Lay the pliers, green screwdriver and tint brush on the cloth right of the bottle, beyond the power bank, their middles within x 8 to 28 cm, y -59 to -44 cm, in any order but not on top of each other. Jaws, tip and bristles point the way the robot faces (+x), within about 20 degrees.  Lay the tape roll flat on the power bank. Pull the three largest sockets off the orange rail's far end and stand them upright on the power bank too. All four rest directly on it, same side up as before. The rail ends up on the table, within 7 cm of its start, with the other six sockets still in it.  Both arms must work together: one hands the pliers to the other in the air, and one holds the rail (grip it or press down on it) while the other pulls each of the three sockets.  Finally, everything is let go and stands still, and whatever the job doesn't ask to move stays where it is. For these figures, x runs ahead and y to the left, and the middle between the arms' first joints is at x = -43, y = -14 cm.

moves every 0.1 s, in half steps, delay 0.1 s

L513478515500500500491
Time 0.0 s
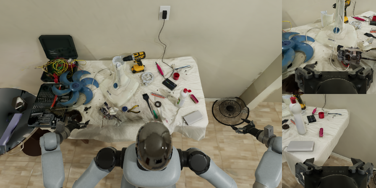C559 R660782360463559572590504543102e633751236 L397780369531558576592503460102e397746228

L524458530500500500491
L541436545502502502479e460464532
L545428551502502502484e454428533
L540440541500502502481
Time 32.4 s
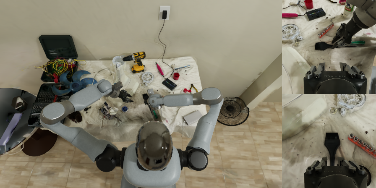C559 R511817418486588545595500530029e602713365 L480790408554582518532500405042e387692330

R500512502
R500506504
R500500500
R500500500
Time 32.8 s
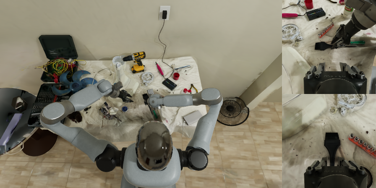C559 R511818419486588546596500529029e602715365 L480790408554582518532500405042e387692330

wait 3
R500498500
R500498500500500500472
R500498500500500500472
R500498500500500500482
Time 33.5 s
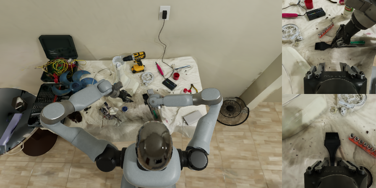C559 R511818419486588545596500530017e602715365 L480790408554582518532500405042e387692330

R500498500500500500485
R500498502500500500485
R500498502502500500485
R500484502
R500470500
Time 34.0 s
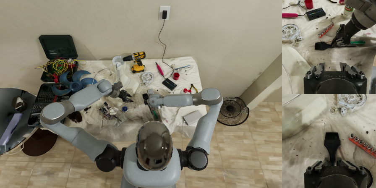C559 R511817419486588545596500529017e602714365 L480790408554582518532500405042e387692330

R500460502
R500462502
R500478500
R498492500
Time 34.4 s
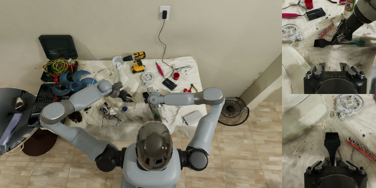C559 R511810419486588546596500529017e603711364 L480790408554582518532500405042e387692330

hold
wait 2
R519492517500502500490
R538486534
R551480549502506500490
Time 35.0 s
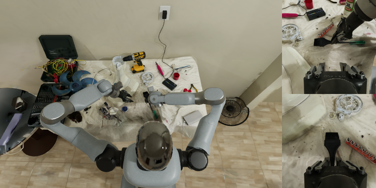C559 R514809422486588545596500529017e605711363 L480790408554582518532500405042e387692330

R553480549502508500490
R553480549502506500490
R555480549502506500490
R557482548502506500490
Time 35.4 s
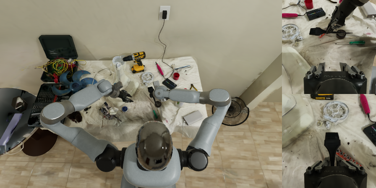C559 R524805431488588547597500525017e610709359 L480790408554582518532500405042e387692330

R555482547502506500490
R557484546502506500490
R557484546502506502490
R561484544502506500490
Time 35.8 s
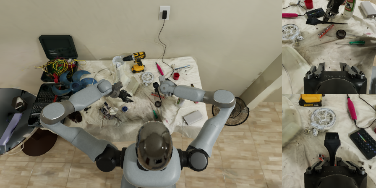C559 R534801439489587548598500522017e615707356 L480790408554582518532500405042e387692330

R563484544502506500490e511476485
R562486540502506500490e507472486
R568488540502508498490
R566490538500506500490
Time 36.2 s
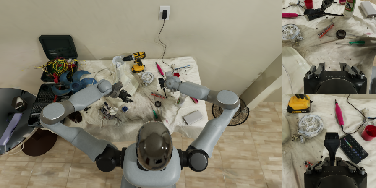C559 R546798447491586550598500518017e618705353 L480790408554582518532500405042e387692330

R566492536500506500490
R568492536502506500490e505478488
R566496532502506500490e501472488
R574494531502506498490
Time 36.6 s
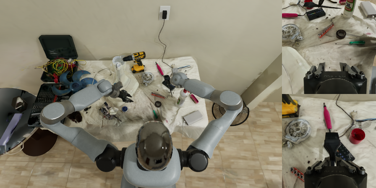C559 R559797454492586550599500515017e620703351 L480790408554582518532500405042e387692330

R572498529500506498490
R575502525500506500490
R571504522500506500490e500482492
R575512517e497476492
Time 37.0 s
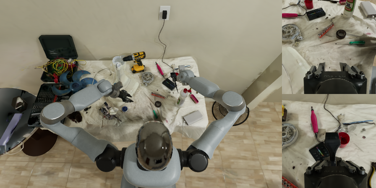C559 R572797458493586550599501512017e622701348 L480790408554582518532500405042e387692330

R575506519
R575510517500504498490
R575514511498506500490
R574520507e498488496
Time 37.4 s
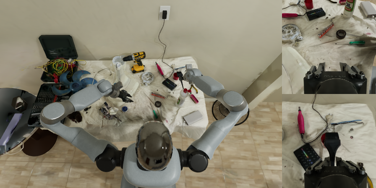C559 R586798462495586550600500510017e622699347 L480790408554582518532500405042e387692330

R574522505e492484500
R578518505498504496490
R574520505
R572524502
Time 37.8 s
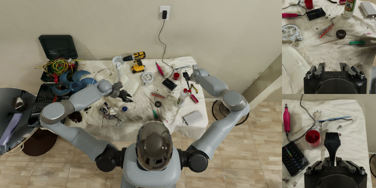C559 R599802463496587550600500509017e622698346 L480790408554582518532500405042e387692330

R574532497496502500490e496500504
R572532494e490494507
R574526499
R570526498498502498490
